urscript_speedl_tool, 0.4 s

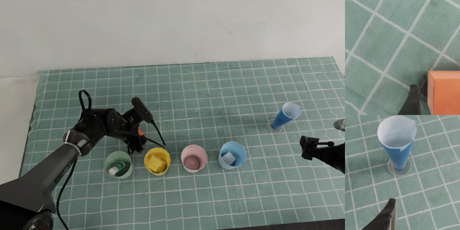R 387 520 169, 14 77 63, 98 -2 -20, 100. L -112 657 245, 24 95 18, 60 0 -80, 57. Camera 694, 0 90 44, 100 0 0

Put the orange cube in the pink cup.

speedl(in_tool([0.000, 0.000, 0.000, 0.00, 0.00, 0.00]), a=5) # right
rq_move(0) # right
speedl(in_tool([-0.001, 0.000, 0.001, 0.00, 0.00, -0.01]), a=5) # left
rq_move(192) # left
